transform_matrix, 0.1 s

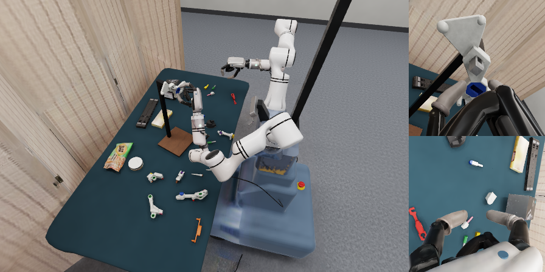R 283 -375 238, 48 30 -82, 84 8 53, 27, tips 14 94 120, 4 121 150, -8 77 94, -25 82 78, -43 76 77. L 441 10 396, 88 -46 -13, -26 -69 67, 28, tips 19 95 117, 44 119 142, 34 76 79, 51 74 70, 61 81 51. Camera 133 785 1053, 15 -63 -76, -97 -24 0
right matrix: -0.231 0.845 0.483 0.283 0.949 0.085 0.305 -0.375 0.217 0.529 -0.821 0.238; gripper: 0.027; thumb: 0.014 0.094 0.120; index: 0.004 0.121 0.150; middle: -0.008 0.077 0.094; ring: -0.025 0.082 0.078; little: -0.043 0.076 0.077
left matrix: 0.399 -0.260 0.879 0.441 0.556 -0.694 -0.457 0.010 0.729 0.671 -0.133 0.396; gripper: 0.028; thumb: 0.019 0.095 0.117; index: 0.044 0.119 0.142; middle: 0.034 0.076 0.079; ring: 0.051 0.074 0.070; little: 0.061 0.081 0.051

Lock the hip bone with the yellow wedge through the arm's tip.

right matrix: -0.209 0.861 0.463 0.291 0.955 0.078 0.286 -0.383 0.210 0.502 -0.839 0.230; gripper: 0.034; thumb: 0.014 0.095 0.119; index: 0.004 0.120 0.150
left matrix: 0.421 -0.228 0.878 0.433 0.571 -0.685 -0.452 0.022 0.705 0.691 -0.158 0.395; gripper: 0.034; index: 0.044 0.118 0.142
